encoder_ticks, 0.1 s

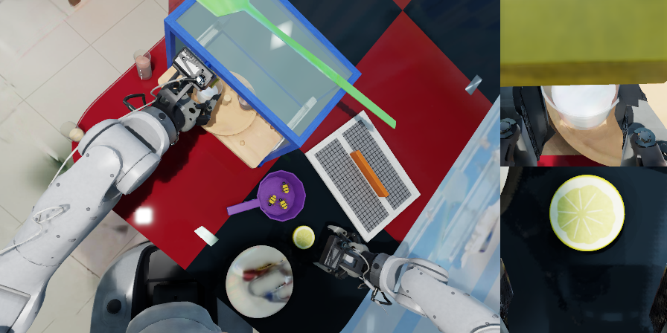R joints -67 23 13 -121 -52 -17 -11, 173 -366 76, 24 48 -85, 89 -46 0, 92. L joints 55 -81 -52 -96 65 -1 -48, 523 -56 214, 65 -59 -49, -67 -74 0, 40. Camera 297 3 846, 10 -22 -97, -2 -97 22
1288,2314,2195,673,1456,1851,1927,92,2676,1125,1458,955,2790,2034,1500,40

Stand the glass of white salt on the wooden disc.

1288,2314,2195,673,1456,1851,1927,92,2624,1075,1470,1054,2799,2026,1528,28
